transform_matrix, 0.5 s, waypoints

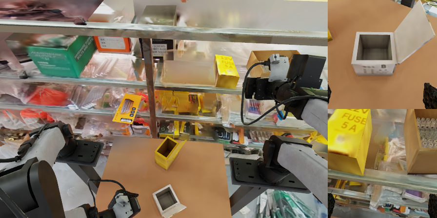R 265 -294 431, 83 15 -54, 17 -99 0, 94. L -112 64 169, 46 -72 -52, -83 -55 2, 93. Camera -245 -33 851, 65 8 -76, 13 -99 0
right matrix: 0.528 0.171 0.832 0.265 0.090 -0.985 0.145 -0.294 0.845 -0.001 -0.535 0.431; gripper: 0.094
left matrix: 0.298 -0.835 0.463 -0.112 -0.421 -0.551 -0.721 0.064 0.857 0.020 -0.516 0.169; gripper: 0.093

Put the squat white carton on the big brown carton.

right matrix: 0.529 0.171 0.831 0.265 0.091 -0.985 0.146 -0.294 0.844 -0.002 -0.537 0.430
left matrix: 0.279 -0.830 0.483 -0.107 -0.420 -0.558 -0.716 0.067 0.863 -0.003 -0.505 0.174; gripper: 0.094
